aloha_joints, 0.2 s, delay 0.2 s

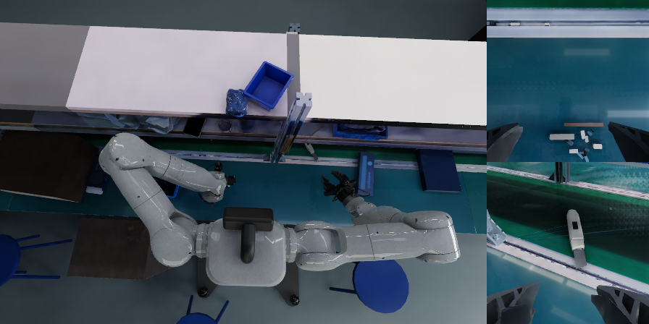R joints -106 25 32 -117 80 -48 0, 304 -369 85, 79 36 -50, 42 -91 0, 47. L joints 152 55 -124 -141 -153 -22 54, 272 125 68, 34 0 -94, 0 -100 0, 70. Camera 15 9 1160, 30 1 -95, 5 -100 0
[2.652, 0.954, -2.164, -2.466, -2.678, -0.389, 0.939, 0.88, -1.851, 0.429, 0.562, -2.040, 1.389, -0.835, -0.002, 0.60]

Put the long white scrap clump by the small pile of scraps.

done
